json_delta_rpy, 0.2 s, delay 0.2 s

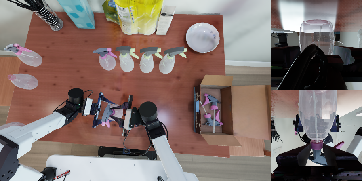R 315 -9 135, 11 97 -23, -99 11 -3, 29. L 316 2 61, -10 -97 -23, 99 -11 2, 75. Camera 310 -146 713, 18 7 -98, 6 -100 -6

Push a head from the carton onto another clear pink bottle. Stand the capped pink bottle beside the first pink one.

{"right": {"position": {"x": -0.3, "y": 2.5, "z": -3.3}, "rotation": {"roll": 2.4, "pitch": 0.1, "yaw": 0.0}, "grip": 0.00}, "left": {"rotation": {"roll": 0.2, "pitch": 0.3, "yaw": -0.2}, "grip": 0.41}}
